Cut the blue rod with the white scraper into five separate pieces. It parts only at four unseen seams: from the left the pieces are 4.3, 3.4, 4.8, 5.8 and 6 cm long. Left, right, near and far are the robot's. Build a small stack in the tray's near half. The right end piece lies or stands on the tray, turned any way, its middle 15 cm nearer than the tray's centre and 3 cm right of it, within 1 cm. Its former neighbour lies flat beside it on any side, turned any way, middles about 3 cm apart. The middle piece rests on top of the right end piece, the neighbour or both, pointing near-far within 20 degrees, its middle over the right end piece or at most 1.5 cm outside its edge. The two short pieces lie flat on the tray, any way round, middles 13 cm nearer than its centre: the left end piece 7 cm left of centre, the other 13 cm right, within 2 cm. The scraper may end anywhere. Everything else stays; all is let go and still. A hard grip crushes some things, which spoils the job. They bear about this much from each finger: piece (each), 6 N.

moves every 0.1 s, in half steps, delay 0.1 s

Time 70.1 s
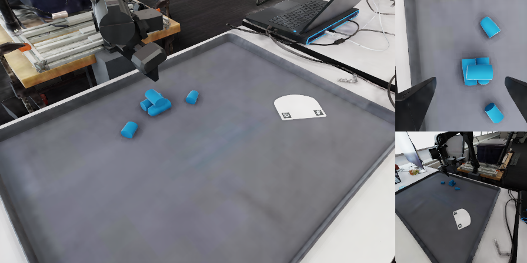C546 R473592388524595518563499422086

hold
hold
hold
hold
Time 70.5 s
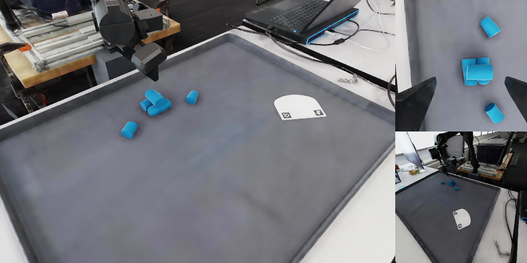C546 R473592388524595519563500422086

hold
hold
hold
hold
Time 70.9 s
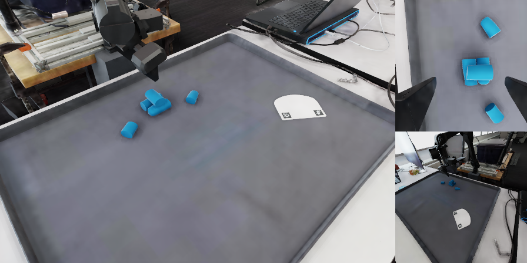C546 R473592388524595519563500422086

done
